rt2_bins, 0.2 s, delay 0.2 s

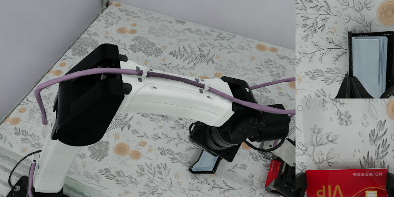R 284 -153 25, 4 39 -92, 100 -4 3, 85. L 267 20 81, 33 21 -92, -6 -97 -24, 2. Camera -119 -4 703, 56 26 -78, 42 -91 0

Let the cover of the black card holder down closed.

0 129 129 129 128 127 128 29 128 128 128 128 128 128 255
